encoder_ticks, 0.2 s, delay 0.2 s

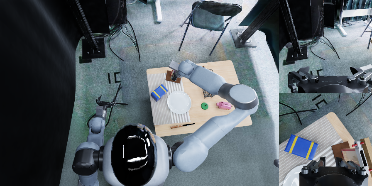R joints 52 41 -108 94 69 -40 -19, 537 -277 223, 24 8 -97, 84 -52 17, 25. L joints 88 -81 -31 -116 -6 30 6, 431 211 118, 82 -12 -56, -15 -99 -1, 103. Camera 33 -9 1393, 31 -2 -95, -2 -100 1
2643,2513,823,3113,2834,1591,1827,25,3049,1131,1693,728,1984,2391,2111,103

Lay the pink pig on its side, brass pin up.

2666,2679,724,2867,2771,1714,1549,25,3049,1131,1693,728,1984,2391,2111,103
